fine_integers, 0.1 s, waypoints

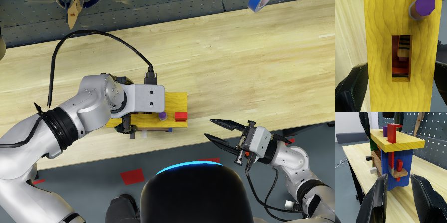R 210 -70 116, 47 88 1, 88 -47 0, 26. L 262 83 139, -3 -26 -96, -100 10 1, 70. Camera 103 32 1029, 17 -2 -99, -11 -99 0
20988,-7007,11577,-15582,-9298,-15660,2604,26183,8275,13901,19686,-21680,2549,6981

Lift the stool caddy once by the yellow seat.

20994,-7007,11585,-15592,-9170,-15691,2612,25984,8296,12301,19661,-21752,2455,2843
